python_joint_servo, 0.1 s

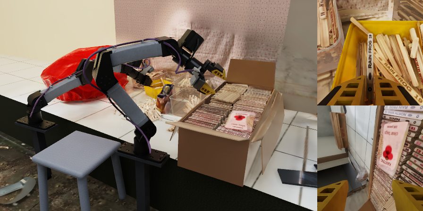R joints -43 55 63 -48 33 114, 133 -549 306, 9 -84 -54, -7 53 -84, 56. L joints -22 164 151 -22 3 2, 664 16 77, 74 -37 -57, -44 -90 0, 8. Camera -809 -776 614, 83 41 -38, 45 -90 0
right.servo_j([-0.758, 0.967, 1.104, -0.837, 0.580, 1.991])
right.gripper.move(0.056)
left.servo_j([-0.390, 2.858, 2.643, -0.389, 0.054, 0.039])
left.gripper.move(0.008)

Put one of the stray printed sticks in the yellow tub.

left.servo_j([-0.390, 2.859, 2.643, -0.387, 0.054, 0.039])
left.gripper.move(0.000)
